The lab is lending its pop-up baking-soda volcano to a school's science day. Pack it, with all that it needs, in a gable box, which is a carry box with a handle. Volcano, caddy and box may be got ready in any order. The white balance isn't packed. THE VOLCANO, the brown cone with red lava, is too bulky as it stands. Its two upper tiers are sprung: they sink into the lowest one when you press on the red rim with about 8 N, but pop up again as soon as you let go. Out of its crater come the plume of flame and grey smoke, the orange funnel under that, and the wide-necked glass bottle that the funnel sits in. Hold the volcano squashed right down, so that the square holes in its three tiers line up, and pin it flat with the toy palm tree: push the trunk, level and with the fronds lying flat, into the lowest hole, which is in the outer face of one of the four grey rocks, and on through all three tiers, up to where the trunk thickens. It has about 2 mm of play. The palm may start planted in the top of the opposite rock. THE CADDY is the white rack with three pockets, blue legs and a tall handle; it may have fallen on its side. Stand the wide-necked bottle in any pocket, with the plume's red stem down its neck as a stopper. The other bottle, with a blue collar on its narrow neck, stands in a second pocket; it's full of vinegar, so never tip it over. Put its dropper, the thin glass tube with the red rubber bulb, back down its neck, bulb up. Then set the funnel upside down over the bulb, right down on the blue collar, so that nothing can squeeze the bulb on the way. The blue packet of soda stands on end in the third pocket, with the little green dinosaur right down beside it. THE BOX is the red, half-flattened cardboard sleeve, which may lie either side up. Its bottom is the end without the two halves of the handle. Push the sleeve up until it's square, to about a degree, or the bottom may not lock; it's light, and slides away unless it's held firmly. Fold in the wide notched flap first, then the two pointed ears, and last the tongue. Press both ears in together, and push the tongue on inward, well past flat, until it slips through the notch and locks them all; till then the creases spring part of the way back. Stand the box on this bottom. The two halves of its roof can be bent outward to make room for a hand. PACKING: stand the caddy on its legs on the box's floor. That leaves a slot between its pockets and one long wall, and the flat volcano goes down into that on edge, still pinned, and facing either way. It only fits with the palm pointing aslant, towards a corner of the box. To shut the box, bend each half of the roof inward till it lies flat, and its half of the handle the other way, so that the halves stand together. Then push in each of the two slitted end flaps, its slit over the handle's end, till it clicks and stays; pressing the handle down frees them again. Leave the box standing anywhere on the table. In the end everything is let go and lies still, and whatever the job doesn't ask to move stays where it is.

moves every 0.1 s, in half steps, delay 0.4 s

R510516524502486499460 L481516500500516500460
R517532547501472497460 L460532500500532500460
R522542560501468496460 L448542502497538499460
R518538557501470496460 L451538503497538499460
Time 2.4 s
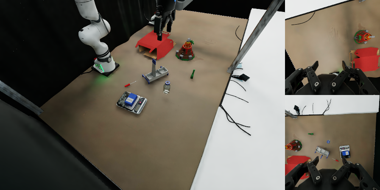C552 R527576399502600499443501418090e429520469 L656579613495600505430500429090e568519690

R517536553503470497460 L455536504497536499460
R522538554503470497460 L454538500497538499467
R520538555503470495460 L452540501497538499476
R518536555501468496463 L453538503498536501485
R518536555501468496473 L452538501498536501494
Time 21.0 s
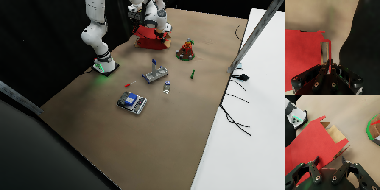C552 R539665556505587549558538428087e458532482 L473652602475597507407474526009e548521677

R497510497 L532470494510502539491
R497510497 L532476494512500536491
R497510497 L532480494510500532491
R497510497 L530486495509500529491
R497510497 L532488494509502527491
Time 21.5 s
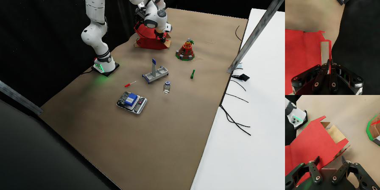C552 R539665556505587549558538428087e458532482 L479641600441579517424439522009e546519685

R497510497 L530490495508502525491
R497510497 L532490494508502525491
R497510497 L518496496504500513517
R497510497 L506500500501502504517
R497510497 L497502503499502498517
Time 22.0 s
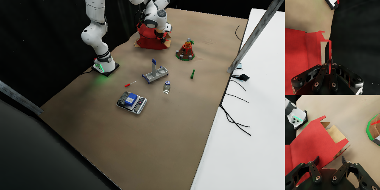C552 R539665556505587549558538428087e459532482 L486635598421558522445418516009e557521677

R497510497 L497500503500500500508
R497510497
R497510497
R497510497
R497510497
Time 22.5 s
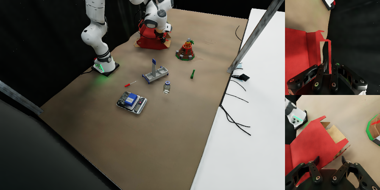C552 R539665556505587549558538428087e459532482 L489634597417550524452413514026e563523673

R497510497
R497510497
R497510497
R497510497 L525488494
R497510497 L551476488
R497510497 L569482492490514495474
R497510497 L565498500482526489474
R497510497 L558510502479528488476
R497510497 L561512501478528490486
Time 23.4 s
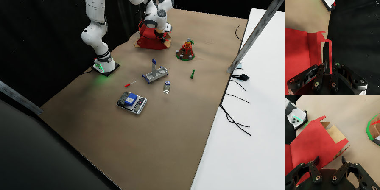C552 R539665556505587549558538428087e459532482 L492633596416550523452413514027e564523674

R497510497 L566516504478528490495
R497510497 L566514502477528488500
R497510497 L564512503477528488500
R497510497 L564512504476528491500
R497510497 L564512504475528495500
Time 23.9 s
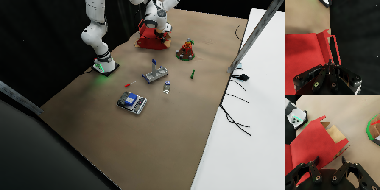C552 R539665556505587549558538428087e459532482 L509634596427562530451423540000e564522675

R497510497 L564514504476528497500
R497510497 L564514503475528500500
R497510497 L564514503475526500500
R497510497 L564516503475526500500
R497510497 L562516503474528498500
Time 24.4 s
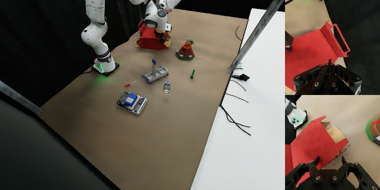C552 R539665556505587549558538428087e459532482 L526637596441574532460439568000e563521677

R497510497 L559514502475528500500
R497510497 L562512503475526502500
R497510497 L562514503477526505500
R497510497 L560514504477526507500
R497510497 L558514502480524509500
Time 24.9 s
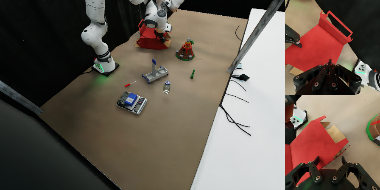C552 R539665556505587549558538428087e459532482 L541640596448581528479456587000e563521679

R497510497 L559514500480524509500
R497510497 L535510499487514506500
R497510497 L529506499489512506500
R497510497 L529506499487518504500
R497510497 L538508500487516504500
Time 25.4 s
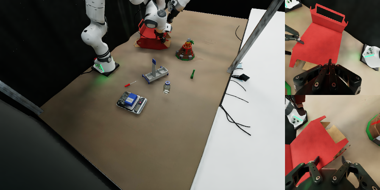C552 R539665556505587549558538428087e459532482 L558644597449584521505479598000e566521681

R497510497 L523506501493508504500
R497510497 L515504500495506504500
R497510497 L515502500494508502500
R497510497 L519504500494508502500
R497510497 L519506500495508504500
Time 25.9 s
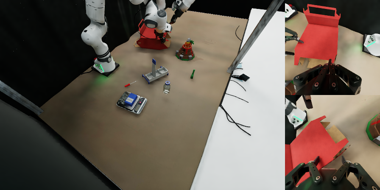C552 R539665556505587549558538428087e459532482 L566645597448584518519490598000e570522680

R497510497 L513504500497506503500
R497510497 L513504500496504501500
R497510497 L515502501496506501500
R497510497 L513502500496506501500
R497510497 L508502499
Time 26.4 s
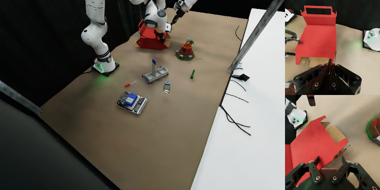C552 R539665556505587549558538428087e459532482 L570646597447583517525496597000e573522680

R497510497
R497510497
R497510497
R497510497
R497510497
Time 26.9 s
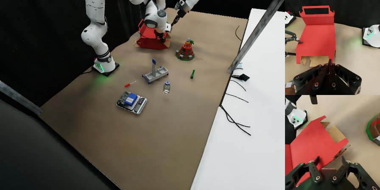C552 R539665556505587549558538428087e459532482 L573647597447583516529500596000e575523679

R497510497
R497510497
R497510497
R497510497
R499510503 L489522504
R501510508 L475542508
R501510508500496500500 L471554509498498501500
R500510506502494499500 L479548507499496503500
R497510499 L488538502500498506500
R497510497 L489538499501500508500
R497510497 L492538501504500511500
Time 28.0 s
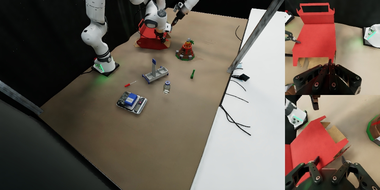C552 R539664556505587549558538428087e459532482 L571651598446583517529499596000e576524678

R497510497 L490536503504500513500
R497510497 L482528502506500519500
R497510497 L475520502506500525500
R497510497 L473510494507500529500
R497510497 L472506486508500531500
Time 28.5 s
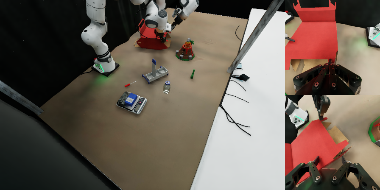C552 R540665557504586550560538430087e460533482 L566663599440578518528499596000e586529674

R497510499504494499500 L477502480505500523500
R499512503508488499500 L483500478504500518500
R499512503511486501500 L485498480504500513500
R497512503509486501500 L483498480505500515500
R497512503509488501500 L520502483502496512500
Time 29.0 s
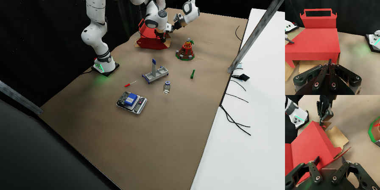C552 R540664557504586551561538430087e460533481 L560667599423560523528499596000e600541668

R497512503509488503500 L555500489500492506500
R497512503512488505500 L578494494499490504500
R497512503509488503500 L570496496500492506500
R495512504509488503500 L554504506500490506500
R495512504510488505500 L549506516501488504500
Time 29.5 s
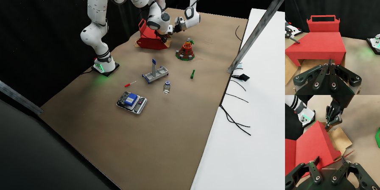C552 R540665559497581558568544441087e464536477 L560668594417550523526499596000e607550664

R495512504511488507500 L536504541499482503500
R495512504509488508500 L522502556498478501500
R495512504508488506500 L503512562498476501500
R495512504508488506500 L492516553497478499500
R495512504509488508500 L471524534498480501500
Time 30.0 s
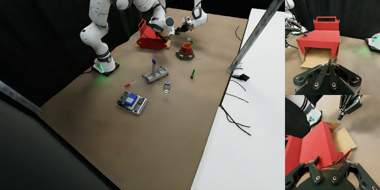C552 R540666561488574566571553453087e469542472 L577669596413547515516499599000e613553669

R494512502509488508500 L454530525498480501500e506494532
R494512502509488508500 L452526509498482501500e513502527
R494512502507488508500 L463518497498484501500
R494512502507488510500 L477506482498486501500
R494514502507488510500 L481500475498488501500
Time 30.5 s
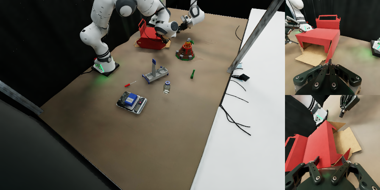C552 R540666562478568570571560464086e474547468 L577673609411546499499499600000e612546679

R494512502507490508500 L483498472497488499500
R494512502504490507500 L485500473497488499500e512508517
R494512502502492508500 L484498476498488501500e515510520
R494514502503492510500 L485498480500486500500
R496514501503492510500 L484498484500490500500
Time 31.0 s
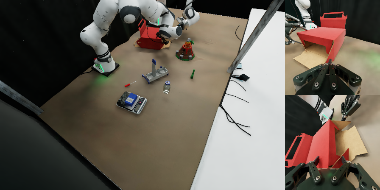C552 R539667564465558574568570478086e480556466 L568677607412545487484499599000e614547682

R496514501503492510500 L480496483499494498500
R496514501502492508500 L483498487e509508510
R496514501504492507500 L486500488499494498500e513510515
R497512499501494504500 L519498488500502494500
R499512498 L555496489501512489500
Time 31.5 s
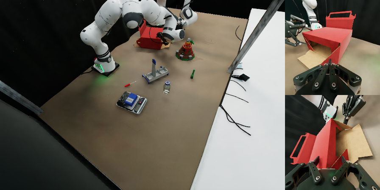C552 R538667565456550574563576486086e483563466 L563677602413545479476499597000e616548685

R501512496 L577492484504518486500
R501512496 L571496486504518486500
R501512496 L554506485502520487500
R501512496 L546506481501520485500
R500514500492500501500 L530512469500524481500
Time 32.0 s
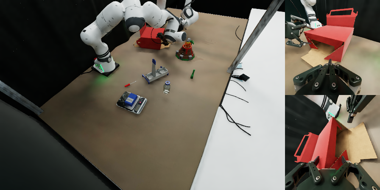C552 R537667565450545574560580492087e486568466 L569677599415550482479500598000e616549684

R501514504488500502500 L518516465500530479500
R502516506485498500500 L509520462500530479500
R502516506487498500500 L509518463500526479500
R500516500492500501500 L506512479500516487500
R499516498492500501500 L505508484499516490500
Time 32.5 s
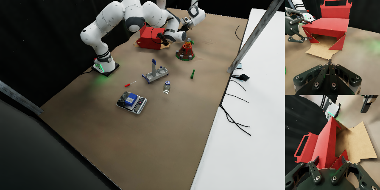C552 R537668565450546573559580491087e486568467 L581678594421561497497501600000e614549677

R499516498492500501500 L505512484498518488500
R500516500491498499500 L502510480498516488500
R499516498491498499500 L497506484499512490500
R499516498492498501500 L498506494497506490500
R497518499492498501500 L496508499496502487500
